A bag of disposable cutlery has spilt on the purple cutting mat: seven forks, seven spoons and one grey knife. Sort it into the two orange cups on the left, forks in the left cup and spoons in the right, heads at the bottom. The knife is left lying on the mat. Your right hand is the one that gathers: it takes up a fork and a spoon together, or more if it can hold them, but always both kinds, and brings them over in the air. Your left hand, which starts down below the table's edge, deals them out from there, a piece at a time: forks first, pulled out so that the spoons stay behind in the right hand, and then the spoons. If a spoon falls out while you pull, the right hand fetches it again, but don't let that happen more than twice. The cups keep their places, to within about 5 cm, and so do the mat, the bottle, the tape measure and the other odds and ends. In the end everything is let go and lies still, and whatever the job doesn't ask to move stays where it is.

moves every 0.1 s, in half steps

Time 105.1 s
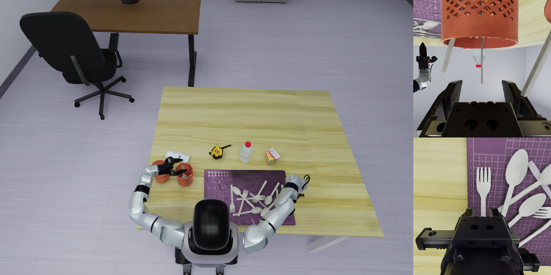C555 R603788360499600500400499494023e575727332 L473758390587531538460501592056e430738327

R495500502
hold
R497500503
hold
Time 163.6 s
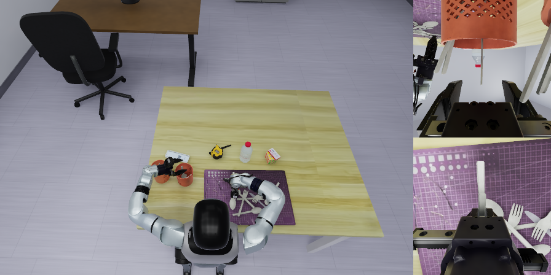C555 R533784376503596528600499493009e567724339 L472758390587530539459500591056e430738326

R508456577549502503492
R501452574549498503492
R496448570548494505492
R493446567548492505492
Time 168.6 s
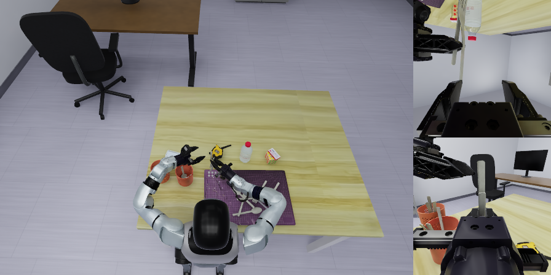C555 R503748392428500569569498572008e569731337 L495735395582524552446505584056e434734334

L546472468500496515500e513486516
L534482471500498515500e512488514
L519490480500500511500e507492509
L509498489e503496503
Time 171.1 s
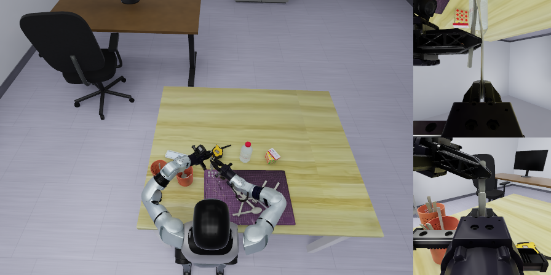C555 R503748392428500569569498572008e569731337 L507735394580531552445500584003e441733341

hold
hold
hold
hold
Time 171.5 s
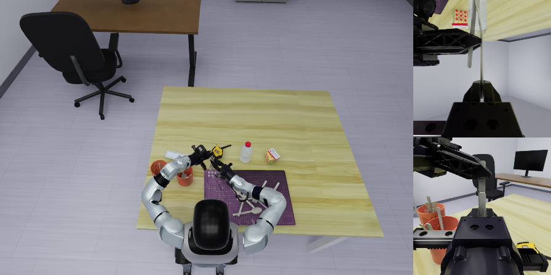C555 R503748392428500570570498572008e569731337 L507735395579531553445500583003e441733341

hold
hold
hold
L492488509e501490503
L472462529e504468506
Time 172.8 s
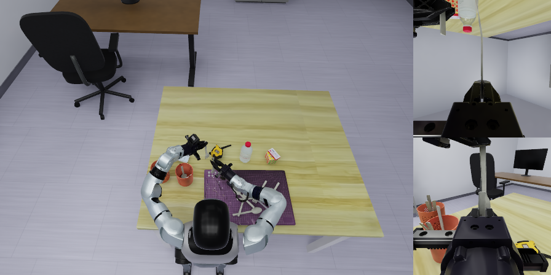C555 R503749392428500570570499572008e569731337 L500725401579530553445501583002e442725342

R498494499
R498496499
R498496499
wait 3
L488500502499498497500e495502496
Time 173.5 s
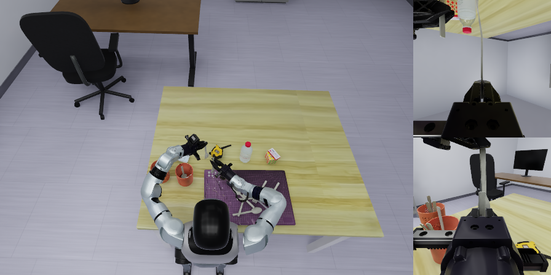C555 R503749392428500570570499572008e569731337 L500725401579531553444500583002e441725342

L456502507498490495500e480506485
L410506512494478489500e459512468
L371508508494470484500e444516448
L349504497494464482500e436512431
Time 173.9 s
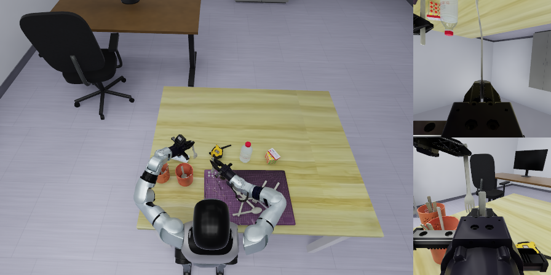C555 R503749392428500570570499572008e569731337 L480728404570530564431506572002e435726335

L340496482499462487500e439502420
L344486468501462492500e446490412
L362476456504466500500e457478412
L390468453505472504500e471468420
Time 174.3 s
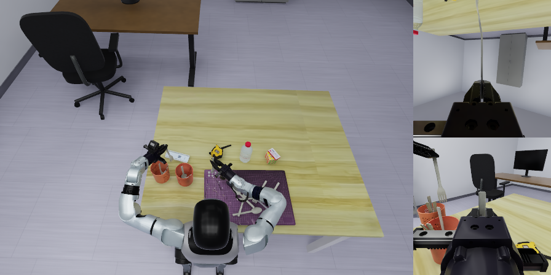C555 R503749392428500570570499572008e569731337 L451727399551530580415506552002e425724320

L419466455505478509500e483464432
L450470465503486508500e493466451
L475478476502492505500e497478471
L491486490e499490487
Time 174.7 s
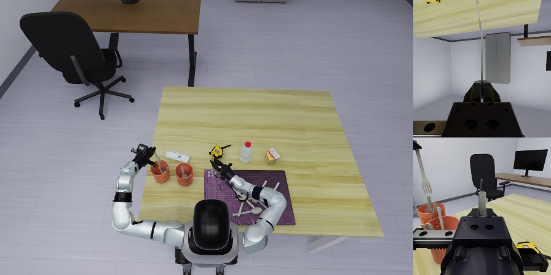C555 R503749392428500570570499572008e569731337 L441723393542531585410500544002e423719311

L498496495
hold
L498504499
L498504499
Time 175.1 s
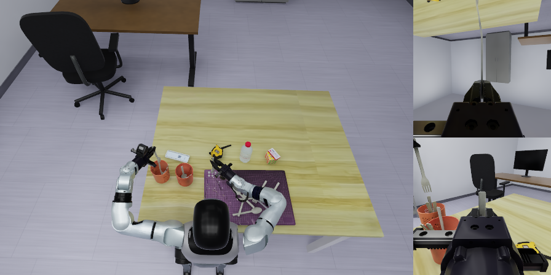C555 R503749392428500570570499572008e569731337 L441722393542531585410500544002e423719311

L498504499
L498504499
hold
hold
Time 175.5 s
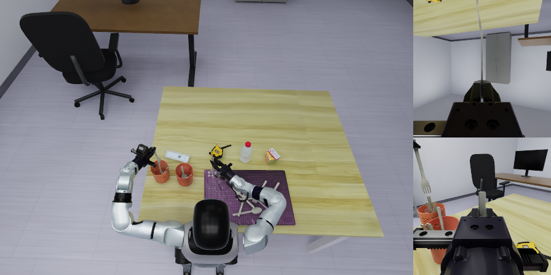C555 R503749392428500570570499572008e569731337 L441722393542531585410501544002e423719311

hold
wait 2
L498510504e499504502
L495536513e498518506
L492570525e498534510
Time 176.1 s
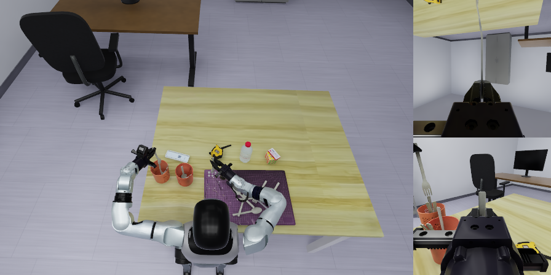C555 R503749392428500570570499572008e569731337 L441726394543531585410502544002e423721311

L490602528501500503500e497552512
L491622522e498562506
L493628510504500506500e501566498
L499616497507500505500e502560490
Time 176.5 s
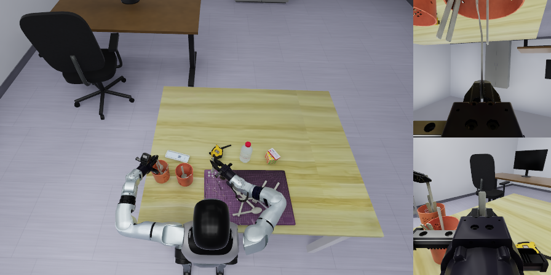C555 R503749392428500570570499572008e569731337 L440749396542532585410503544002e423731311

L506592492507502505500e503550488
L508558492506502502500e504532491
L506524496e502516496
L503508499
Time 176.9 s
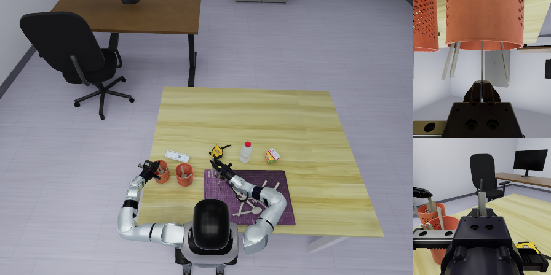C555 R503749392428500570570499572008e569731337 L440759395542531585410501544002e423737310

L503504499
hold
hold
hold
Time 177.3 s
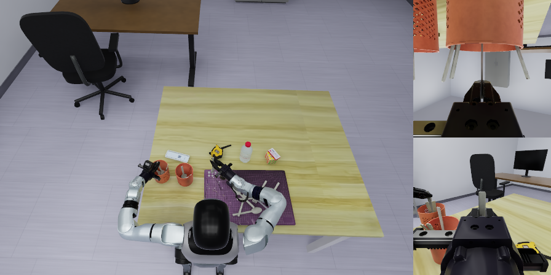C555 R503749392428500570570499572008e569731337 L440759395542531585410501544002e423737310

hold
hold
hold
L502500501500500500540
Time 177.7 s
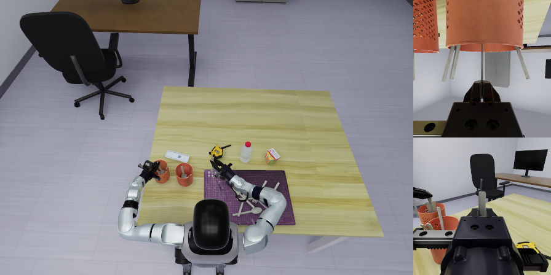C555 R503749392428500570570499572008e569731337 L440759395542531585410501544007e423737310

L502500501500500500540
L502500501500500500540
L500500500500500500525
L500500500500500500512
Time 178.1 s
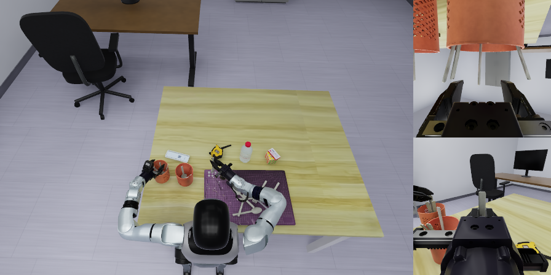C555 R503749392428500570570499572008e569731337 L440759395542530585410501544054e423737310

hold
hold
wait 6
L510498502498502499500e501500503
L535492510499506493500e503506512
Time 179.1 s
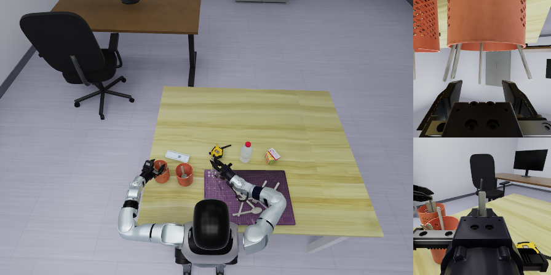C555 R503749392428500570570499572008e569731337 L441758395543530585411501545056e423737311

L571486517498512488500e509512525
L609480520496520485500e513516540
L642472515494528484500e519516552
L664464503494536489500e526512561
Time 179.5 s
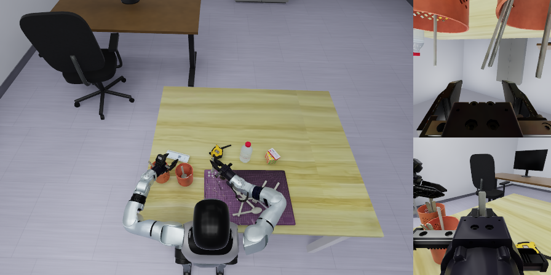C555 R503749392428500570570499572008e569731337 L462752399556525579418508556056e426739318

L676460486493542497500e531504565
L673460467496544505500e535496567
L659464453497544512500e537490561
L634474446499538517500e534486554
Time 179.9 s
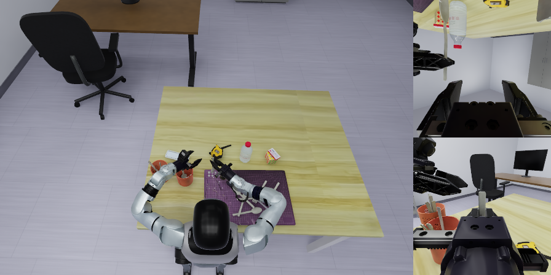C555 R503748392428500570570499572008e569731337 L491742395574526562435505576056e432739330

L602482450501532518500e529484543
L564496462501520513500e519488526
L530504480499510506500e509496510
L513506490
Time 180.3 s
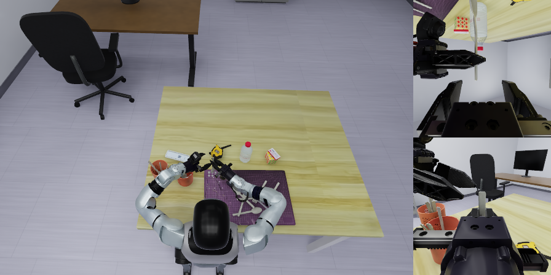C555 R503748392428500570570499572008e569731337 L502740389579530554444500583056e435737334

L509502495
L506500496
L506502496
L506502496
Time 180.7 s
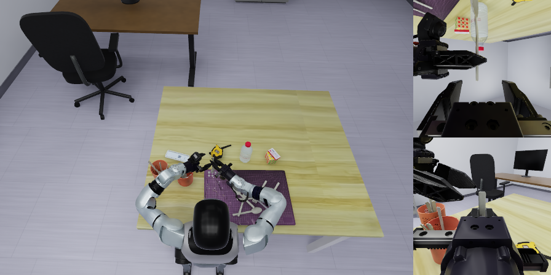C555 R503748392428500570570499572008e569731337 L502741389579530553444500583056e436737335

L505500498
hold
hold
hold
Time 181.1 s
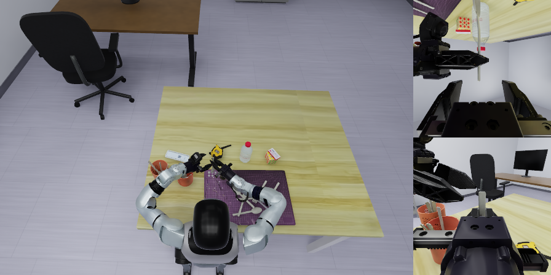C555 R503748392428500570570499572008e569731337 L503741389579530553445500583056e436737335

hold
L511506511e511504509
L537520526e532510527
L544526534e539512530
L523518527e524508519
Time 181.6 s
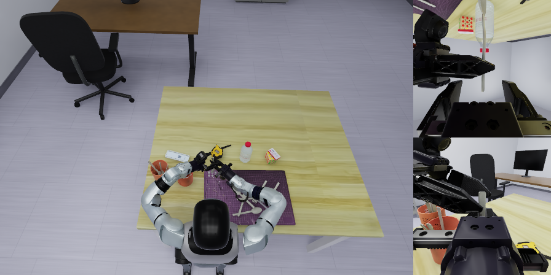C555 R503749392428500570570499572008e569731337 L509743391581530551446502584056e440739338

L502510516
L495504507
L497504503
L497502503
L497502503
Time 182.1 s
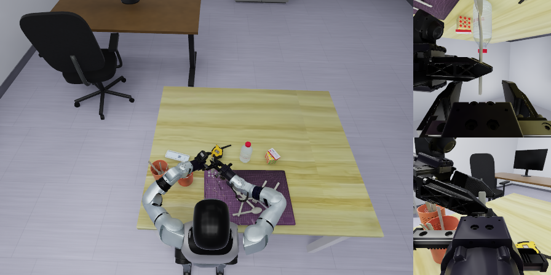C555 R503749392428500570570499572008e569731337 L509744393580530552445501584056e441739339

L497502503
L497502501
L497504501
hold
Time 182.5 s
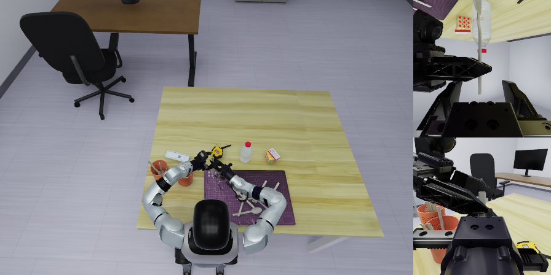C555 R503749392428500570570499572008e569731337 L509743393580530552445500584056e441739339

L499502502499500502460
L498502499499500502460
L498504499497500501460
L500502500498500499477
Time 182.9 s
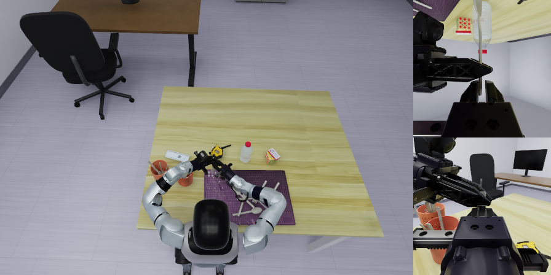C555 R503749392428500570570499571008e569731337 L510744392580531551446500584006e441739339

L499500502500500500493
L497500503
L497500503
L497500503
L497500503
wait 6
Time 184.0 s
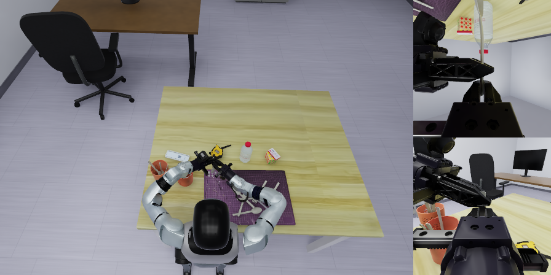C555 R503749392429500570570499571008e569731337 L510744392581530551446500584003e441739339

R500500500500500500522
R500500500500500500522
R501502503501500498516
R501504503 L515494489500506496499
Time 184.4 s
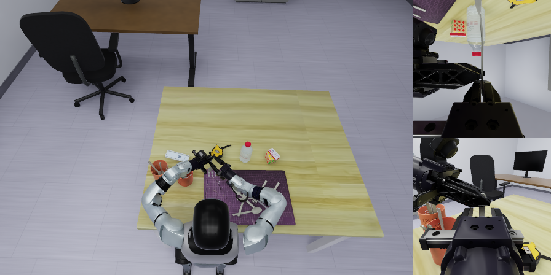C555 R503748392428499570570499572029e569731337 L507745394578532554443500582002e441739339

R501504503 L515494489500506496499
L510494491
L507496494
R523512486494502493500 L506496496
